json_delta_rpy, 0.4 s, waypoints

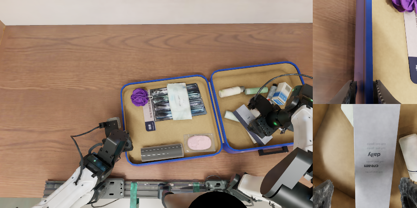R 238 -340 106, 14 21 -97, 62 -78 -8, 68. L 206 160 44, 64 -16 -75, 13 -94 31, 15. Camera 18 16 914, 34 2 -94, 1 -100 -2

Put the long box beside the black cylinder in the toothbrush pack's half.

{"right": {"position": {"x": 2.5, "y": -4.4, "z": -48.6}, "rotation": {"roll": -1.1, "pitch": 0.2, "yaw": -0.5}, "grip": 0.71}, "left": {"position": {"x": -0.1, "y": 0.0, "z": -0.1}, "grip": 0.08}}
